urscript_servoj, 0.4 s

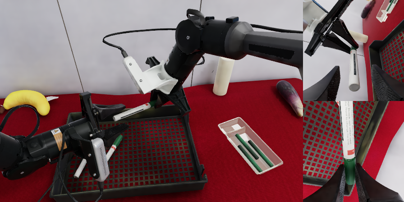R joints 28 121 -99 8 53 -92, 417 -29 159, 23 32 -92, 83 43 35, 13. L joints -13 113 -38 48 -66 56, 362 60 167, 52 -84 -15, -37 -6 -93, 44. Camera -16 6 570, 73 -4 -69, -8 -100 -3
servoj([0.4971, 2.1054, -1.7264, 0.1401, 0.9247, -1.6134]) # right
rq_move(222) # right
servoj([-0.2353, 1.9776, -0.6678, 0.8399, -1.1475, 0.9743]) # left
rq_move(142) # left

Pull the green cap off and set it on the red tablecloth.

rq_move(255) # right
servoj([-0.2506, 1.9760, -0.6754, 0.8104, -1.1249, 0.9903]) # left
rq_move(255) # left
